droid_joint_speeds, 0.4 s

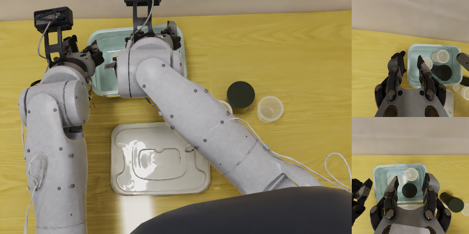R joints -41 -103 51 -62 -87 46 66, 579 24 154, 64 -6 -76, -9 -100 0, 64. L joints 65 -95 -87 -87 84 3 -57, 577 172 130, 71 -13 -69, -3 -99 15, 29. Camera 186 29 1008, 24 -3 -97, -13 -99 0

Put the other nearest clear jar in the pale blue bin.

[0.00, 0.00, 0.00, 0.00, 0.00, 0.00, 0.00, 0.46, 0.00, 0.00, 0.00, 0.00, 0.00, 0.00, 0.00, 0.75]
